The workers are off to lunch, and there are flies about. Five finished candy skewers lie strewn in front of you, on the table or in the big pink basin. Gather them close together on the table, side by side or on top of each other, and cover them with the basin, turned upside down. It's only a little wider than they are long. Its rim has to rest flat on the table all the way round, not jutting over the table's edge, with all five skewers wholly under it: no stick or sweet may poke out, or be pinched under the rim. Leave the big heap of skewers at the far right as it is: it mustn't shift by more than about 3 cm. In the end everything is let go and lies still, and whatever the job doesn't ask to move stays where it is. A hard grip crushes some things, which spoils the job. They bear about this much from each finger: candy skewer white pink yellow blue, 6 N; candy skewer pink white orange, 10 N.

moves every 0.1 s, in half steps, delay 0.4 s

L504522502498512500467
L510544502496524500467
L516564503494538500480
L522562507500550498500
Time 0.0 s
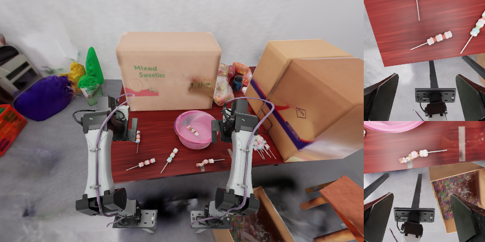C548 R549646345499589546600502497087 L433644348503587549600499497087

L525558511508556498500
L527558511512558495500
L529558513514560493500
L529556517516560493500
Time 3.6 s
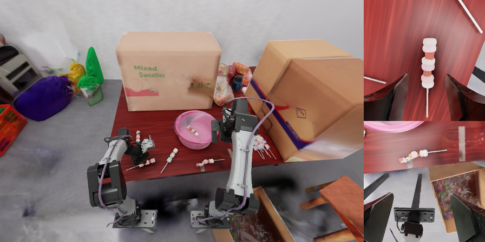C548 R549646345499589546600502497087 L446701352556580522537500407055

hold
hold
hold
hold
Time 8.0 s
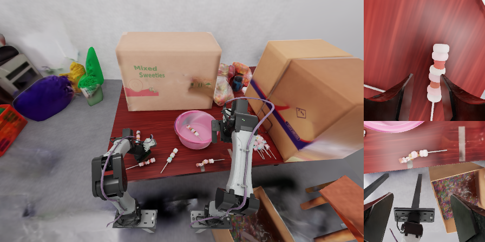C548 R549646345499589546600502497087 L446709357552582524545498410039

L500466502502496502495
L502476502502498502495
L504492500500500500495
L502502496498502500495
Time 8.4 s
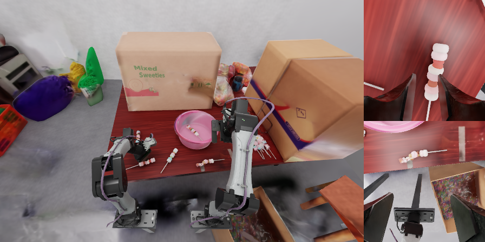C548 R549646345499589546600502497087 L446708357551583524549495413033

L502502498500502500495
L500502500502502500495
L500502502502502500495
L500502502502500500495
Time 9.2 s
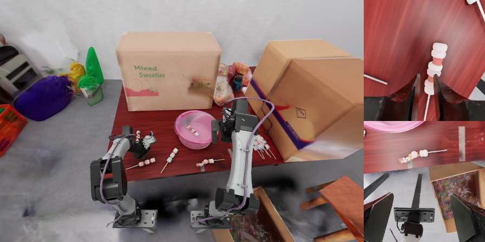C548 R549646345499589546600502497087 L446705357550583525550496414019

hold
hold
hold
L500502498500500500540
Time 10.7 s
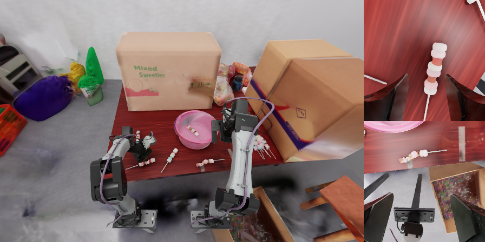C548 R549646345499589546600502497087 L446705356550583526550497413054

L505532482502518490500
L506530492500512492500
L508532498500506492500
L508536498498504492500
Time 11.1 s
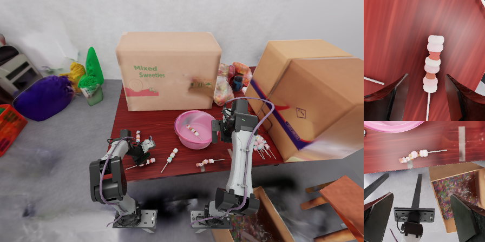C548 R549646345499589546600502497087 L444708353552583523542499409054

L508534498496502492500
L506532500496502492500
L506532500496502492500
L508532498496502490500
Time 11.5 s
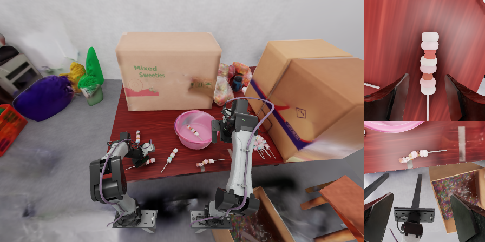C548 R549646345499589546600502497087 L444711352553582522537501407054

L508526496496502490500
L508520496496500492500
L506514496496500492500
L506514496496500492500
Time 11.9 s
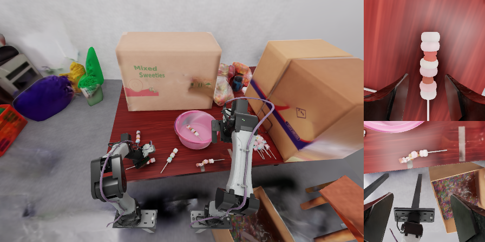C548 R549646345499589546600502497087 L444715352553582522536501407054

L506512496496500492500
L506514494494500492500
L506512494494500492500
L504508496496500494500
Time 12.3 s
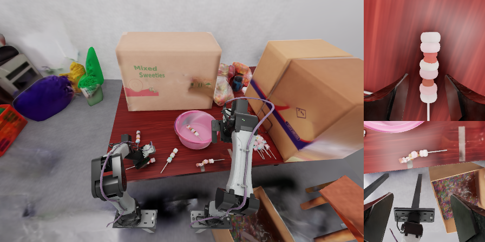C548 R549646345499589546600502497087 L444716352553582522536502407054

L504502498
L504502498
L502502496
L502504496
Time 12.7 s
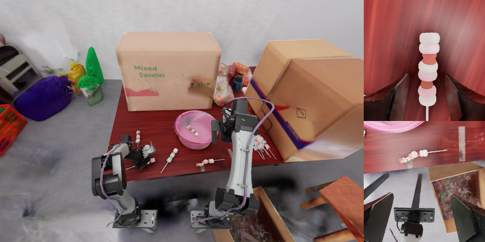C548 R549646345499589546600502497087 L444717352555581521536499407054

L502502496
L502502496498500500495
L502502496498500500495
L500502496498500500495
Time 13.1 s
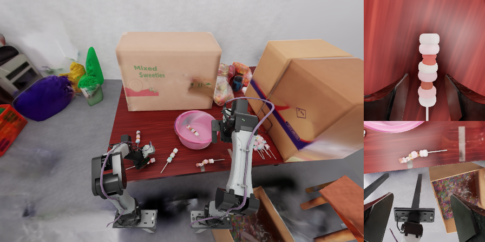C548 R549646345499589546600502497087 L444717352556580521536499407054

L500504496498500500495
L500502496498500500495
L500502496498500500495
L500502496498500500495
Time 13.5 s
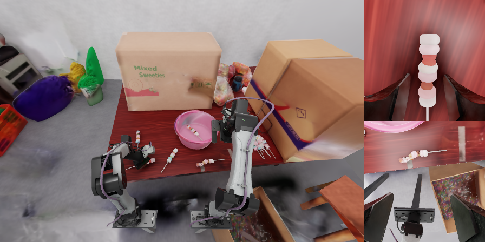C548 R549646345499589546600502497087 L445717352556580521536499407050

L500502496498500502495
L498504496498500502495
L498502496498500502495
L498502496498500502495
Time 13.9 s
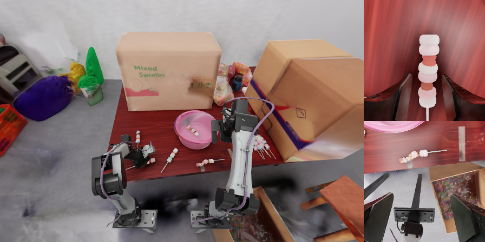C548 R549646345499589546600502497087 L445717352557580521536499407044

L498502496496500502495
L498502496498500502495
L498502496496500502495
L496502496496500502495
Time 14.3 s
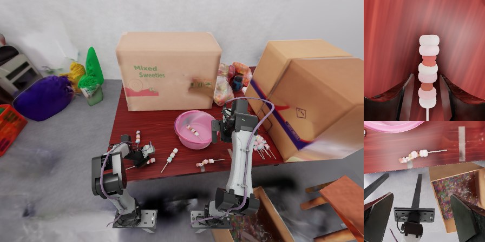C548 R549646345499589546600502497087 L445717352557579521536499407038

L496502496498500502495
L496502496498498502495
L496504496496500502495
L496504496496500502495
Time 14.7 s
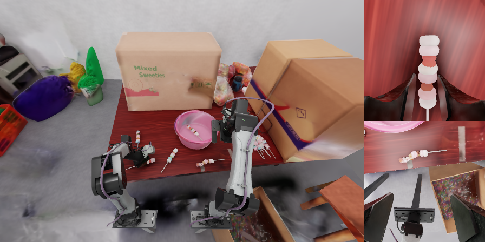C548 R549646345499589546600502497087 L445717352557579521536499407032

L496502496496500504495
L496504496496498504495
L496504496496498504495
L496504496496498504495
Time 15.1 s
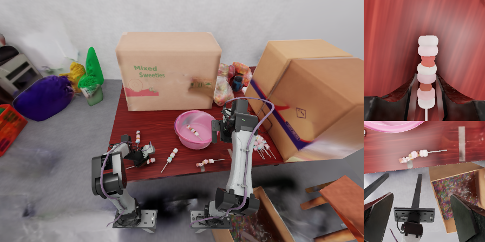C548 R549646345499589546600502497087 L445717352558579521535499406026

L494502496498498504495
L494502496498498504495
L494502496498498504495
L496502496498500502495
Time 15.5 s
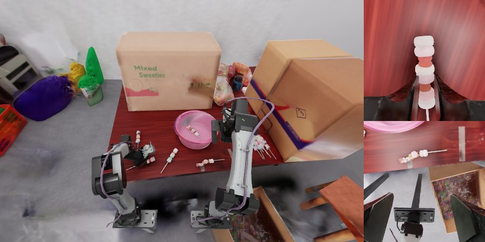C548 R549646345499589546600502497087 L445717352558579521535499406020

L496504496498500502495
L496502496
L498502496498500502508
L498502496
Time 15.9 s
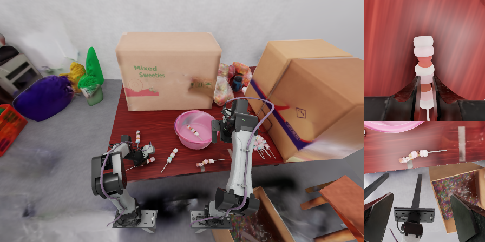C548 R549646345499589546600502497087 L445717352557579521535499407016

L498502496
L498502496
L498502496
L498502496
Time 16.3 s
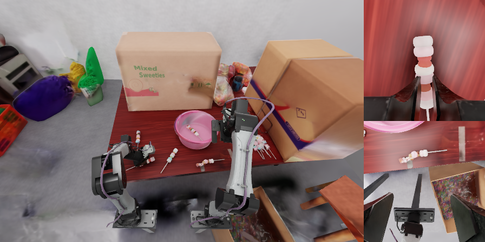C548 R549646345499589546600502497087 L445717352557579521535499407016

L498502496
L498502496
L498502496
L498466498498498504500
L498430500496496504500
L503416524494480506500
L509406556498466510500
L511426552504470508500
L506446536504478506500
L497460520506486502500
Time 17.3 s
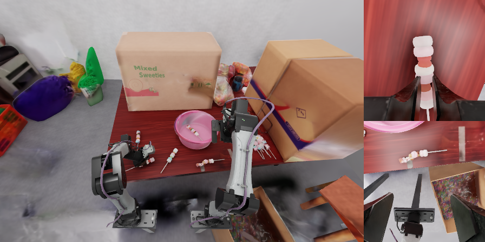C548 R549646345499589546600502497087 L445715351556581518537495407016

L497460522510492502500
L497460524514496501500
L497460526516496501500
L497464524514498501500
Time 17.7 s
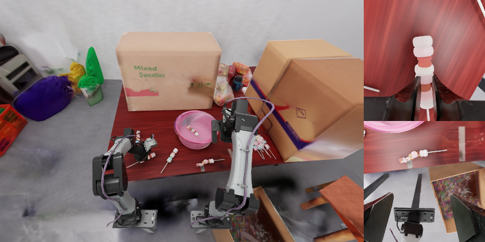C548 R549646345499589546600502497087 L446710355551584519546492412016

L499474518512498501500
L501488512506500502500
hold
hold
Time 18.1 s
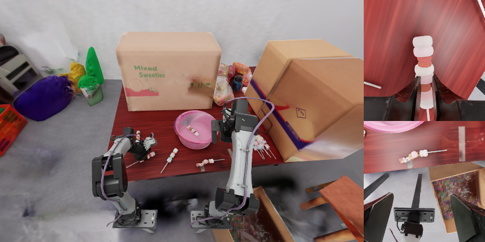C548 R549646345499589546600502497087 L446707356550583522549493413016

hold
hold
L505498526500488502500
L510494548498474504500
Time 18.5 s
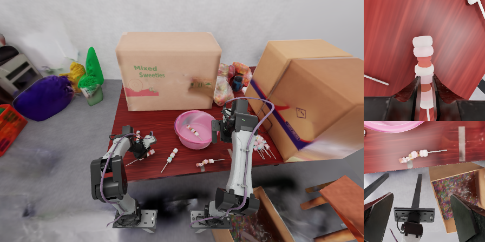C548 R549646345499589547600502497087 L446705357550583525550496413016

L517492571498460506500
L518496587498450506500
L516508591496444504500
L515514595496440502500
L513514597500438502500
L513512599504436500500
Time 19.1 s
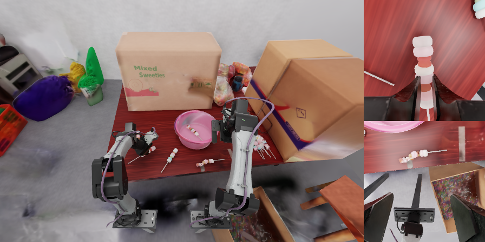C548 R549646345499589546600502497087 L448702363545584530559498419016

L513514601506436500500
L513516603510436498500
L513528603512438497500
L511536596512442495500
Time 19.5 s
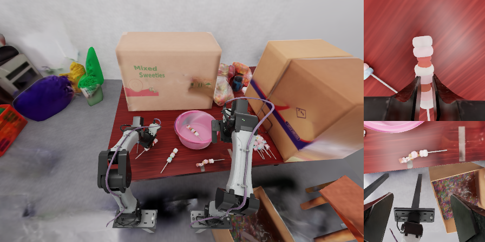C548 R549646345499589546600502497087 L452702376534585539578498437016

L508534580512452497500
L501540560512466497500
L498540544510478500500
L498544536510486502500
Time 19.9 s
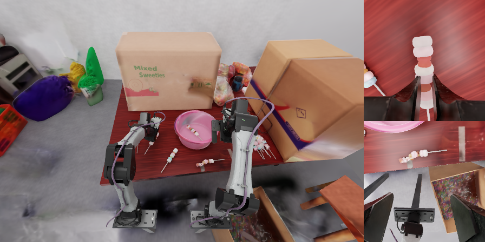C548 R549646345499589546600502497087 L455704388523584549592498461016

L497550526506492502500
L499552518504494502500
L500554510
L498556504
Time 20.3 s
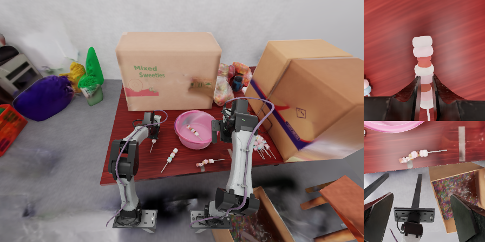C548 R549646345499589546600502497087 L456707395516582555597498476016

L500556504
L500558504
L500554502
L500548500
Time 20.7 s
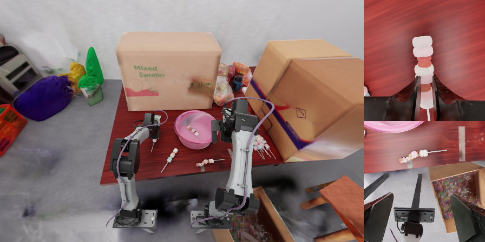C548 R549646345499589546600502497087 L456710398515581557598498478016

L498542500
L498538500
L500538500
L500534496
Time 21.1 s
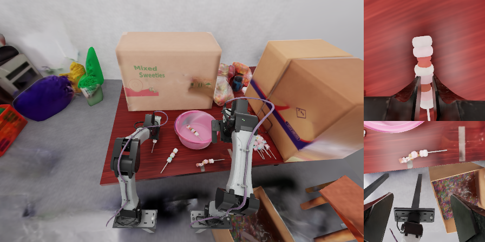C548 R549646345499589547600502497087 L456713398515580558598498478015

L500522498
L498506502
hold
hold
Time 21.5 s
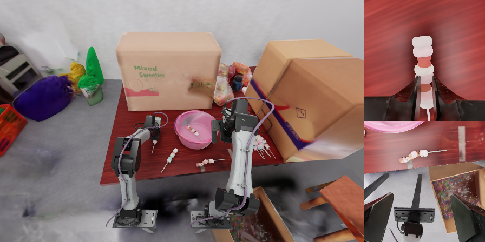C548 R549646345499589547600502497087 L456716398514581557598499478015

hold
L500502496
hold
L500502496
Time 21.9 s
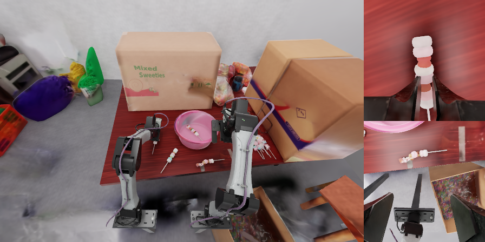C548 R549646345499589547600502497087 L456717398513581558598499479015

L500502496
L500502496
hold
L500502496
L500502496
L500502496
L500502498
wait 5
L500502498498498500514
L500502498498498500508
hold
L504502496
L504502496
L502502496
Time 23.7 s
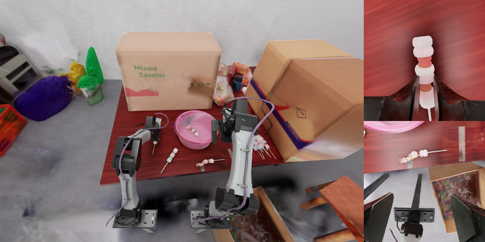C548 R549646345499589547600502497087 L456717399512581558598500480022

L502502496
L502470496
L502438496
L484402501500496498500
L468370510502492498500
L443368523510482498500
L419376528514476499500
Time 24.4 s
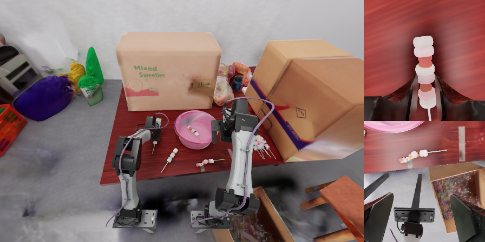C548 R549646345499589547600502497087 L456717398511581557598500480024

L411402522514474499500
L407426521512472501500
L411436524514472501500
L415440530516474503500
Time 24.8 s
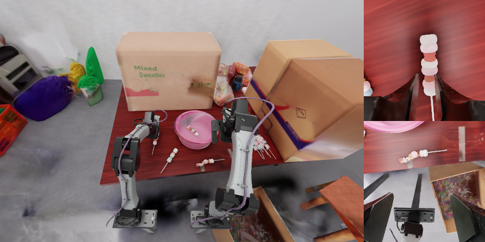C548 R549646345499589547600502497087 L452709397509585552599499484024

L433442531518480503500
L439452531516482505500
L447460529516484505500
L445462531516484505500
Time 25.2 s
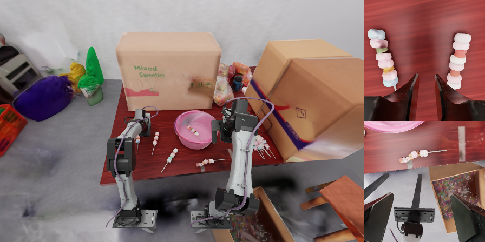C548 R549646345499589547600502497087 L439706398504586552600498497024

L447466531516484505500
L452466532516486505500
L456468534516488505500
L458466536516488507500
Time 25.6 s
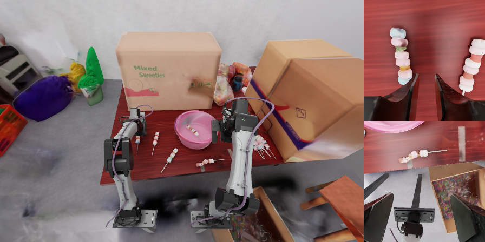C548 R549646345499589547600502497087 L433705398500585552600497504024

L458466538516488507500
L458462538518488507500
L462462538518490507500
L466460536518492507500
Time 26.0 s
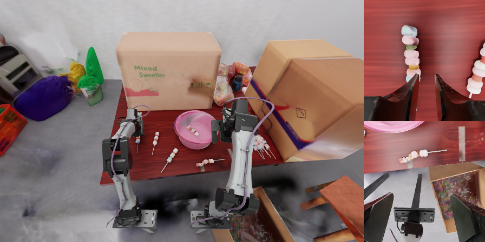C548 R549646345499589547600502497087 L428706398498586552600497509024

L470460538518494507500
L474460537518494507500
L474460537518494507500
L474460537518494507500
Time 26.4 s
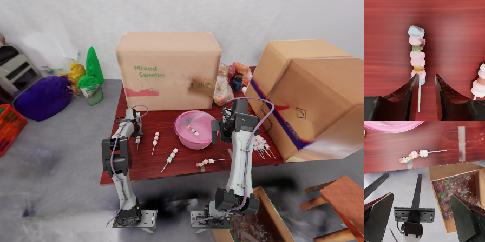C548 R549646345499589547600502497087 L426706398496586551599498512024

L474458537518494507500
L478462533518494505500
L485474523512496503500
L493486512508498502500
L498490506
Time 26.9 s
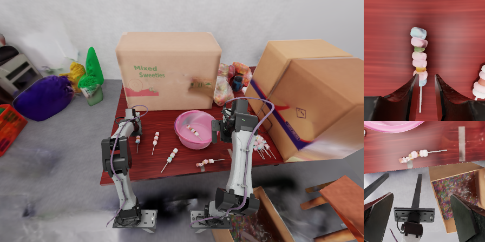C548 R549646345499589547600502497087 L425706399495585552599498513024

L500492504
L502494500
L502494498
L502496498
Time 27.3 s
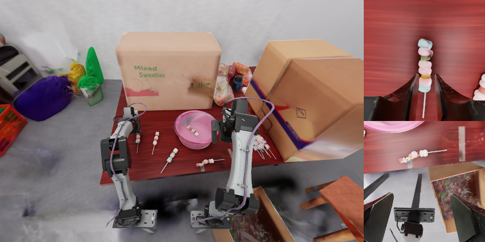C548 R549646345499589547600502497087 L423703402492582557599499515024

L502496498
L502496498
L502496498
L502496498
L502496498
L502496498
L502496498
L502496498
L502496498
L500496498
L500496498
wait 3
L502504498
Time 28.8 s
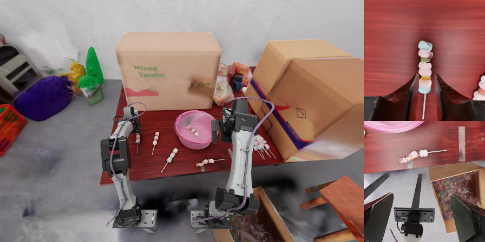C548 R549646345499589547600502497087 L422702403492581558599499515024

L502504498
L498528494498502500531
L496548492498502500531
L496562490498502500520
L494546496
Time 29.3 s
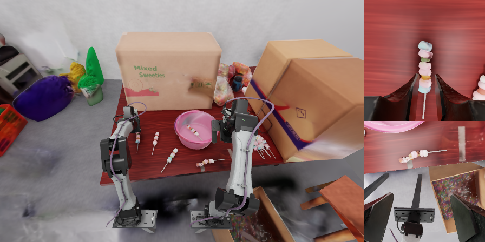C548 R549646345499589547600502497087 L422701403492581558599499515024

L494540504
L496540508
L498548504
L498552500
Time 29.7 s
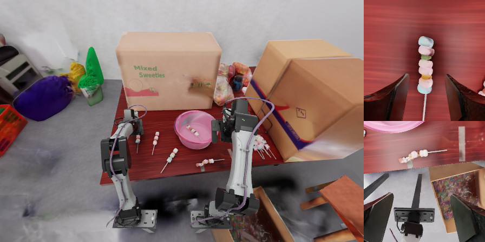C548 R549646345499589547600502497087 L422707401492582557599499516054

L498552500
L498556500
L498558498494502500500
L500562498494502498500
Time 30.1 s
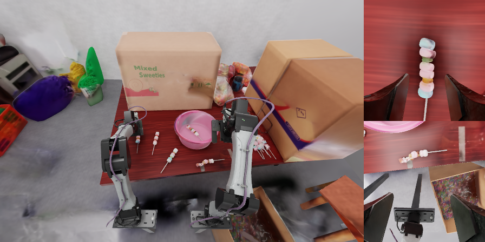C548 R549646345499589547600502497087 L422708401491580559599499516054

L500564494492504498500
L500562494490504498500
L500556494490502498500
L500552494492502498500
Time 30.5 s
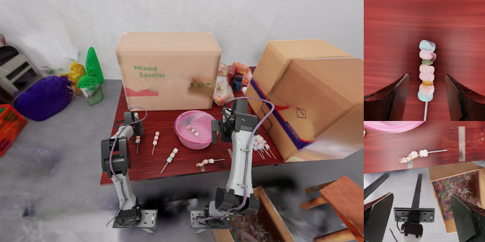C548 R549646345499589547600502497087 L422709402491579561599499516054

L500550494492502498500
L500550494492504498500
L500546492490502500500
L502530494494502500500
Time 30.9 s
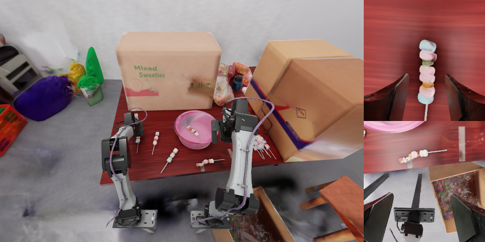C548 R549646345499589547600502497087 L422711402491579561599499516054

L502508498
hold
hold
hold
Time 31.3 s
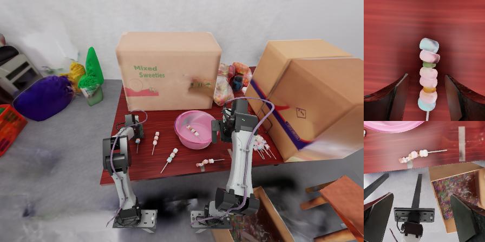C548 R549646345499589547600502497087 L421717401491581558599500516054

hold
L502500498498502500460
L502500498498502500460
L502500498498500500472
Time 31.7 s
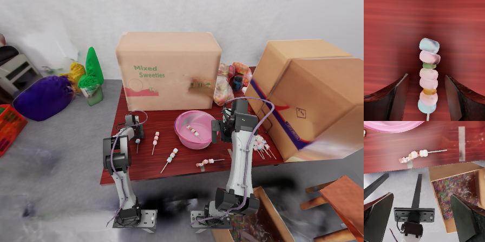C548 R549646345499589547600502497087 L421717401491581558599500516054

L502500498498500498494
L502500498500500498495
L502500498500500498495
L502500498500500498505
